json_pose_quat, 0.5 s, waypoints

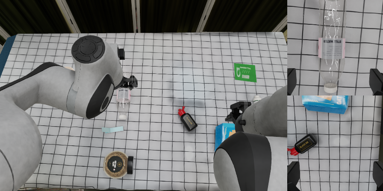R 335 -245 314, 0 2 -100, -100 -2 0, 85. L 509 91 176, 14 -5 -99, 9 -99 6, 85. Camera 238 -23 862, 34 3 -94, 7 -100 0
{"right": {"position": [0.335, -0.245, 0.314], "rotation": [0.007, -0.713, 0.701, 0.004], "gripper": 0.085}, "left": {"position": [0.509, 0.091, 0.176], "rotation": [0.029, 0.996, 0.046, 0.070], "gripper": 0.085}}

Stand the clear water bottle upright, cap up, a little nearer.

{"left": {"position": [0.525, 0.087, 0.035], "rotation": [0.025, 0.997, 0.033, 0.070]}}
